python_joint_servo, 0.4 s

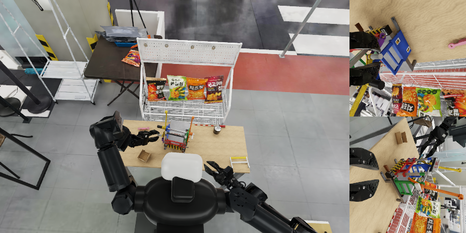R joints -98 -123 153 -143 -33 -3 2, 267 -185 191, 69 59 -42, 65 -76 0, 22. L joints 53 158 -1 -111 -138 25 -35, 469 138 175, 48 -62 -62, 70 -15 70, 27. Camera -125 42 1408, 52 -1 -85, 2 -100 3
right.servo_j([-1.715, -2.143, 2.669, -2.501, -0.582, -0.061, 0.038])
right.gripper.move(0.022)
left.servo_j([0.932, 2.760, -0.023, -1.936, -2.411, 0.432, -0.615])
left.gripper.move(0.027)

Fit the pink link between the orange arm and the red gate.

left.servo_j([0.814, 2.717, -0.123, -2.023, -2.479, 0.465, -0.623])
